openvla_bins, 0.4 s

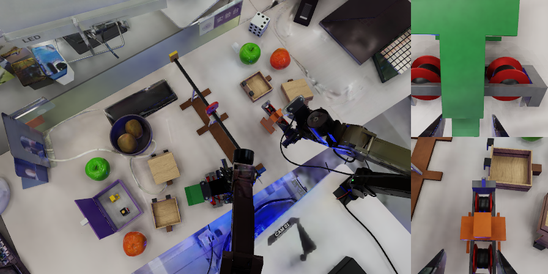R 258 -48 961, -48 -28 83, 74 -64 21, 39. L 60 173 1017, -26 29 92, -25 -94 23, 41. Camera 1062, 1 -23 -97

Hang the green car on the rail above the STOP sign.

128 128 128 128 129 128 117 127 129 130 129 128 127 0
